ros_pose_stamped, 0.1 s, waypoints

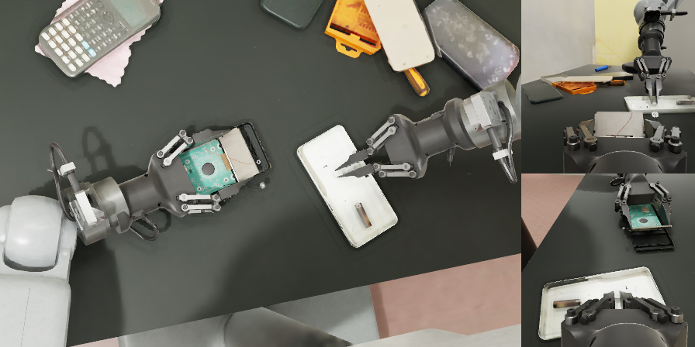R 263 -104 15, -12 70 -70, 99 17 0, 10. L 308 46 28, 25 -95 -18, -97 -26 1, 73. Camera 178 173 858, 12 -18 -98, -18 -97 16
right_pose: {position: {x: 0.2629, y: -0.1044, z: 0.0147}, orientation: {x: -0.594, y: -0.705, z: -0.249, w: 0.297}}
right_gripper: {position: 0.0105}
left_pose: {position: {x: 0.3075, y: 0.0461, z: 0.0279}, orientation: {x: 0.613, y: -0.465, z: 0.504, w: 0.393}}
left_gripper: {position: 0.0726}

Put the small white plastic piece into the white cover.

right_pose: {position: {x: 0.2641, y: -0.1037, z: 0.0179}, orientation: {x: -0.594, y: -0.705, z: -0.249, w: 0.298}}
right_gripper: {position: 0.0205}
left_pose: {position: {x: 0.3069, y: 0.0452, z: 0.0284}, orientation: {x: 0.614, y: -0.472, z: 0.498, w: 0.390}}
left_gripper: {position: 0.0690}
